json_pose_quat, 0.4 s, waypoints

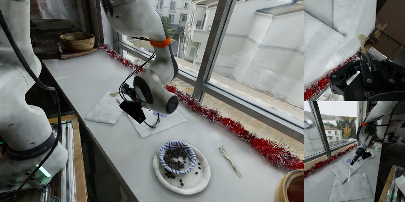R 363 213 128, -23 91 -36, -62 15 77, 11. Camera 179 -427 558, 38 71 -59, 90 -42 8
{"arm": {"position": [0.363, 0.213, 0.128], "rotation": [0.101, -0.339, 0.751, 0.557], "gripper": 0.011}}

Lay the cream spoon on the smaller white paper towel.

{"arm": {"position": [0.325, 0.247, 0.129], "rotation": [0.259, -0.442, 0.691, 0.511], "gripper": 0.000}}
